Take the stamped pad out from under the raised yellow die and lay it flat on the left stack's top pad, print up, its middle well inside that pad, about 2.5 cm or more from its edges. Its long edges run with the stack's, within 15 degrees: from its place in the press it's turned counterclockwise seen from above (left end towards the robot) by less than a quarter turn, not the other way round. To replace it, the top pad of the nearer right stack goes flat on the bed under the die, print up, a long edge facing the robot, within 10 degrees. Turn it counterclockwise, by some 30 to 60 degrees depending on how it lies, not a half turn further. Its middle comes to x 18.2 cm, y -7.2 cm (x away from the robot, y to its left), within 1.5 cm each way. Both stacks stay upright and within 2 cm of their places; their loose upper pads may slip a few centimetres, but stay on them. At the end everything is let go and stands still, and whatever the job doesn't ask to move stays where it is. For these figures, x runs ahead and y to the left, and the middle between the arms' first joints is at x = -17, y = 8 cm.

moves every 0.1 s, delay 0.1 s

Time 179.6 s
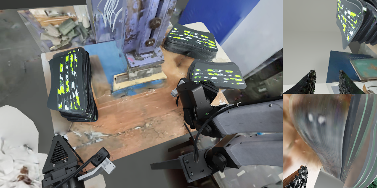C564 R580635323552541575510410542053 L466608268461511592507599492029

R502488493504500495495 L497495499499500505500
R502486492505501493481 L497495499499500505500
R501482493506501492481 L497495500499500505500
R501482496507502492476 L497495500499500506500
R503478501510504493485 L497495499499500506500
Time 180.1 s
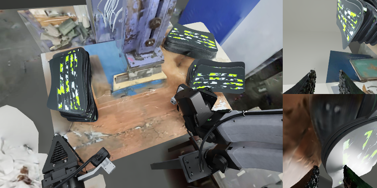C564 R579636318550541576499412548023 L466608268461511592508599492029

R502474508513506497492 L497495499499500506500
R501476509512505498500 L497495499499500506500
R500477509512505499500 L497495500498500507500
R500476510513505500500 L497495500498500507500
R499476510512505500500 L497495499498500507500
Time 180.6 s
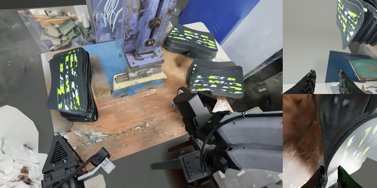C564 R580635317551539577497412547017 L466608268461511592509599492029

R499477510512505500500 L497495499498500507500
R500478509511505499500 L497495500498500507500
R499480509511504500500 L497495499498500507500
R498483508509503500500 L497495499498500506500
R498487506507502501500 L497495499499500506500
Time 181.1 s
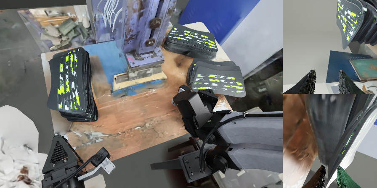C564 R580632319554534577497409542016 L466608268461511592507599492029

R498492505505502501500 L497495500499500505500
R499496502503501501500 L497495500499500505500
L497495499499500505500
L498495499499500505500
R500502499 L497495499499500505500
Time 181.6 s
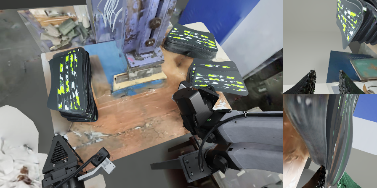C564 R580629320555530578498407537016 L466608268461511592507599492029

R500502499 L497495500499500505500
R500502499 L497495500499500505500
R500502499 L497495499499500505500
R500502499 L497495499499500505500
R500502499 L497495500499500505500
R500502500 L497495500499500505500
L497495499499500505500
L498495499499500505500
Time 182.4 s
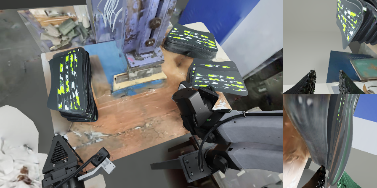C564 R580630320555530578498407538016 L466608268461511592507599492029

L497495499499500505500
L497495500499500505500
R500501500500500501493 L497495500499500505500
R500502500500500501493 L497495499499500505500
R500502503 L498495499499500505500
R500503507 L497495500499500505500
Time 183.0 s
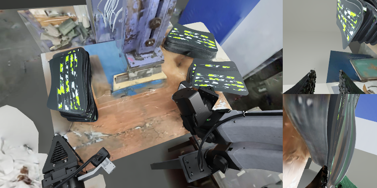C564 R579629320555530578499407536011 L466608268461511592507599492029

R500503511 L497495500499500505500
R500503513 L497496499499500506500
R499503510497498499500 L498495499499500506500
R497503510496497499500 L497495499499500506500
R496504511496496500500 L497495500499500506500
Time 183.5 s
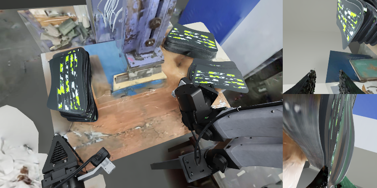C564 R580629323557528578499406534010 L466608268461511592509599492029

R496504512496496500500 L497495500498500507500
R495505513496496500500 L497495500498500507500
R495505513496496500500 L497495499498500507500
R494505513496496501500 L498495499498501507500
R494505509495495501500 L497495499498500507500
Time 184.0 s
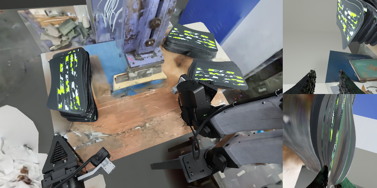C564 R580629326557527577499406534010 L466608268461511592508599492029

R495505507495495501500 L497495500498500507500
R495506505495495500500 L497495500499500506500
R495505504496496500500 L497495499499500505500
R495506504496496500500 L498495499499500505500
R495506503496496501500 L497495499499500505500
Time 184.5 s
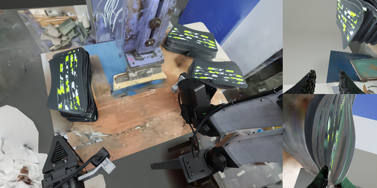C564 R580629327557528577499406534010 L466608268461511592507599492029

R496505503496496501500 L497495500499500505500
R497505502496497500500 L497495500499500505500
R497504501497497500500 L497495499499500505500
R497504501497497500500 L498496499499500505500
R497504500498498500500 L497495499499500505500
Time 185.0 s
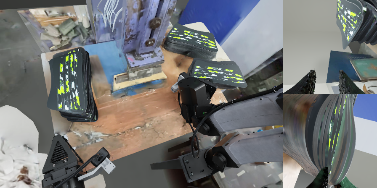C564 R580629328556528578499406535010 L466608268461511592507599492029

R498504500498498500500 L497495500499500505500
R498503500 L497495500499500505500
R499503500 L497495499499500505500
R498503499 L498495499499500505500
R498503499 L497495499499500505500
R499503499 L497495500499500505500
R500503499 L497495500499500505500
R500503499 L497496499499500505500
R500503499 L498496499499500505500
R500503499 L497495500499500505500
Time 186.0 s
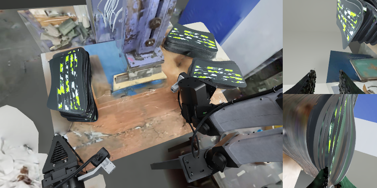C564 R580629328556529578498407536010 L466608268461511592507599492029

R500503499 L497495500499500506500
R500503499 L497496499499500506500
R500502499 L498495499499500506500
R500502499 L497495500499500506500
R500502499 L497495500498500507500
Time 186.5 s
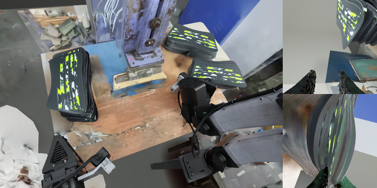C564 R580629328556529578498407536010 L466608268461511592509599492029

R500502499 L497495500498500507500
R500502503 L498496499498501507500
R501502507 L498495499498501507500
R500502507 L497495499498500506500
R499501506 L497496500499500506500
R499502502498499500518 L497496500499500505500
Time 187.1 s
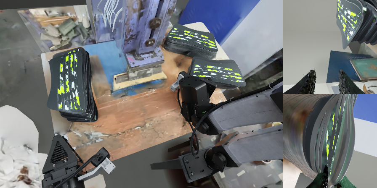C564 R579629329555529578499406535010 L466608268461511592507599492029

R499503501498499500518 L497495499499500505500
R500505499498499500511 L498496499499500505500
R500510497495498500500 L497496499499500505500
R499510491495498500500 L497495500499500505500
R499510486496498500500 L497496500499500505500
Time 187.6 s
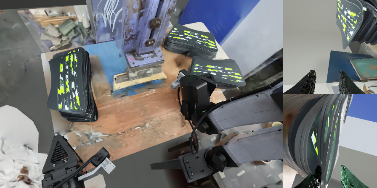C564 R579628330556527579499406533025 L466608268461511592507599491029

R500509479495499500500 L497496500499500505500
R501509474495500499500 L498496499499500505500
R506507474495501498500 L498496499499500505500
R511504476496503496500 L497496499499500505500
R515493479492504497500 L497495500499500505500
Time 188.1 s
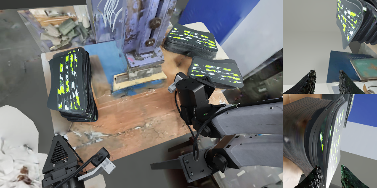C564 R575631326548534581499408540026 L466608268461511592507599491029

R515473487493505500500 L497495500499500505500
R512460498494506504500 L497495500499500505500
R512461504491505504500 L498496499499500505500
R515474505485504502490 L498496499499500505500
R515480506482502502490 L497495499499500505500
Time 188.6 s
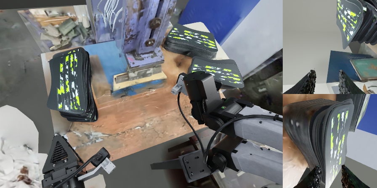C564 R575625324541554573505419558023 L466608268461511592507599491029

R512479510483501504488 L497495500499500505500
R509477513484500505493 L497496500499500505500
R509479514484499504493 L497496500499500505500
R509481514484498504500 L498496499499500505500
R511482516484498504491 L498496499499500505500
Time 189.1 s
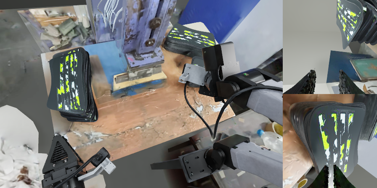C564 R576623328530579553511442581006 L466608268461511592507599492029

R512481519484497504494 L497495499499500505500
R514483525484497504500 L497495500499500505500
R516485530484497503500 L497495500499500506500
R518489532484496503500 L497496499499500505500
R519491532483496502500 L498495499499500505500
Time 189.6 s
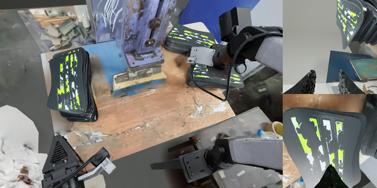C564 R577621338514595529512469594000 L466608268461511592508599492029

R521491531483495502500 L497495499499500506500
R521492528483495501500 L497495500499500506500
R519492516487497498500 L497495500499500506500
R519493510488497497500 L497495500498500507500
R518494507488497497500 L498495499498500507500
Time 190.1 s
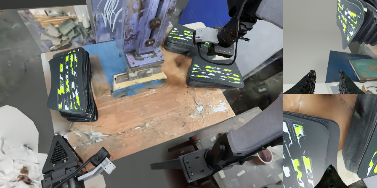C564 R579622350501600509508491599000 L466608268461511591509599492029

R521494511489498496500 L498496499498501507500
R522495509490499495500 L497495499498500507500
R520494502493500493500 L497495500498500507500
R518496499493499493500 L497495500499500506500
R518499497492499493500 L497495499499500506500
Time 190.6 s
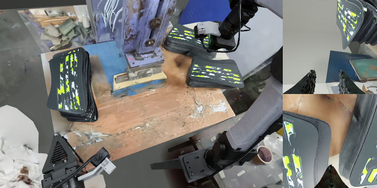C564 R580622354495600497504503600000 L466608268461511592508599492029

R519502500491499494500 L498495499499500506500
R520504499490499494500 L497495499499500506500
R520503498491499494500 L497495500499500506500
R519499497494499493500 L497495500499500506500
R518496496496499492500 L497495499499500506500
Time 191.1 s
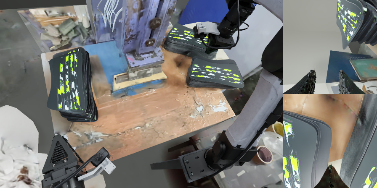C564 R580626355490599487502513599000 L466608268461511592508599492029

R518494497498500491500 L498495499499500506500
R519495498499500490500 L497495500499500506500
R519496499499500490500 L497495500498500507500
R519496499499500490500 L497495500498500507500
R519496499499500490500 L498495499498501507500
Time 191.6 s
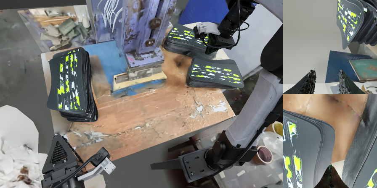C564 R580625354490598486501514599000 L466608268461511591509599492029

R518498499499500490500 L498495499498501507500
R515500498499500491500 L497495499498500507500
R511501499499500493500 L497495500499500506500
R507501499499500495500 L497495500499500505500
R504500500 L497495500499500505500
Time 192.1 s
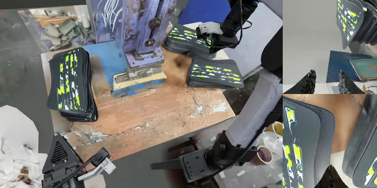C564 R584624354497599485502515599000 L466608268461511592507599492029

L498495499499500505500
L498495499499500505500
L497495500499500505500
L497495500499500505500
L497495499499500505500
R491505499 L498495499499500505500
R484509497 L497495499499500505500
